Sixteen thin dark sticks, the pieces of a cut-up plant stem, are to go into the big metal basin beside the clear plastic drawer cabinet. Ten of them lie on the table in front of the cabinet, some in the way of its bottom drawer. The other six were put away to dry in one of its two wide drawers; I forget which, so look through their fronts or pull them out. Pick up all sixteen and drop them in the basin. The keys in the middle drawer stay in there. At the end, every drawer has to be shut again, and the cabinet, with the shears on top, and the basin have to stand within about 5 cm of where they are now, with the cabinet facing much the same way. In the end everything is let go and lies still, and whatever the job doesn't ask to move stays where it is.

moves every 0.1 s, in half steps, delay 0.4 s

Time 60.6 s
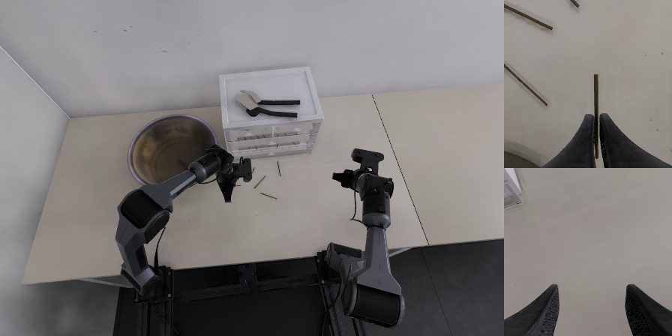C563 R581702337517586549596495474050 L478726345505600507507507401004

L446458522504498494497
L448470524502498496497
L441480532502498496497
L431484539500496496497
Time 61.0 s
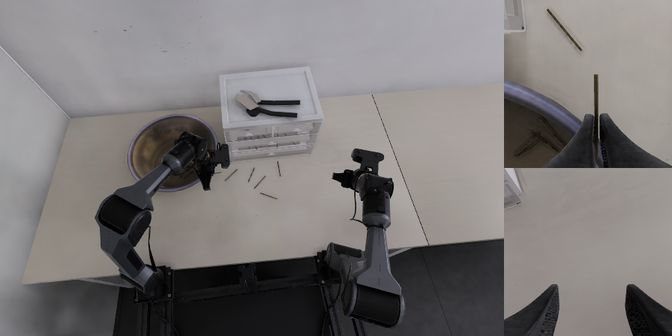C563 R581702337517586549596495474050 L462717352507599511512511401004

L448486528
L456502527496498500497
L456518529492498499497
L447530534490498501497
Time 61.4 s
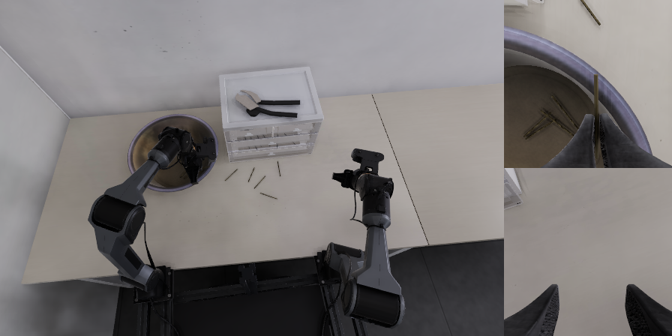C563 R581702337517586549596495474050 L452715357508599512515511402004

L458518525494500502497
L466522521494500502497
L470532524492500501497
L472538526492500501497
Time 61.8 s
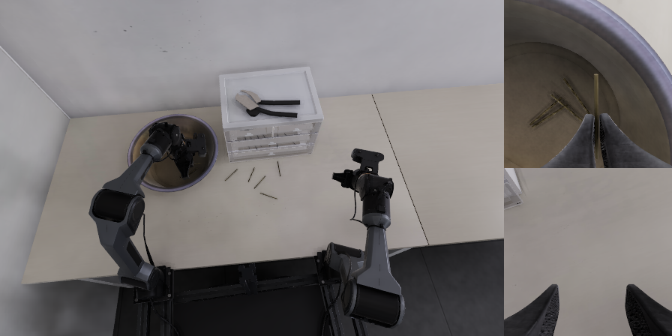C563 R581702337517586549596495474050 L443720362508599509517507402004

L474530522494500502497
L481522519496500502497
L486514519498502500497
L489510517498502500497
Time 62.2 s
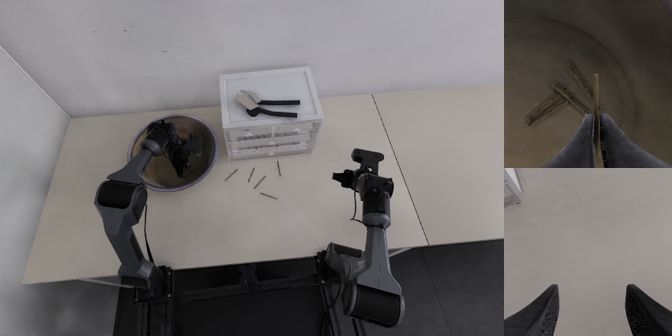C563 R581702337517586549596495474050 L437728366507600502518501402004

L489506515
L491500515
L493498515502500500497
L495496516
